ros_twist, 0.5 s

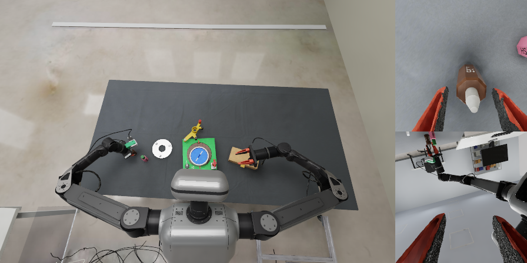R 300 -199 299, -20 97 -12, -96 -17 23, 50. L 379 466 61, 11 -14 -99, -80 -60 0, 47. Camera 78 5 1225, 37 1 -93, 3 -100 0

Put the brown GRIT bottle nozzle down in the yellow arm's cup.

right_twist: {linear: {x: 0.000, y: 0.000, z: 0.000}, angular: {x: 0.00, y: 0.00, z: 0.00}}
right_gripper: {position: 0.050}
left_twist: {linear: {x: -0.001, y: 0.001, z: -0.026}, angular: {x: 0.00, y: 0.00, z: 0.00}}
left_gripper: {position: 0.039}
